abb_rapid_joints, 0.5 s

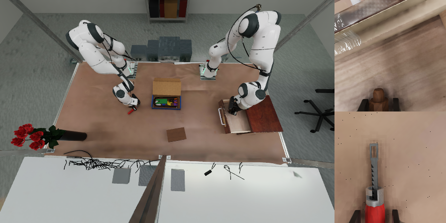R joints -3 26 20 -133 -22 156 -98, 482 -358 19, 0 0 -100, 73 69 0, 39. L joints 23 15 -10 -128 7 144 117, 537 646 125, 0 0 -100, -94 33 0, 30. Camera 854 35 1063, -31 -2 -95, -2 100 -1
T_ROB_R: MoveAbsJ [-3.0,25.9,19.9,-132.7,-22.4,156.3,-97.9], vmax, fine, tool0;
T_ROB_R: g_MoveTo 38.6;
T_ROB_L: MoveAbsJ [22.9,14.6,-9.8,-127.8,6.6,143.6,117.5], vmax, fine, tool0;
T_ROB_L: g_MoveTo 30.1;

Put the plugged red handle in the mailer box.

T_ROB_R: MoveAbsJ [-3.2,25.5,20.1,-133.2,-22.6,156.5,-98.0], vmax, fine, tool0;
T_ROB_R: g_MoveTo 0.1;
T_ROB_L: MoveAbsJ [22.9,14.5,-9.8,-127.8,6.6,143.6,117.5], vmax, fine, tool0;
T_ROB_L: g_MoveTo 0.0;
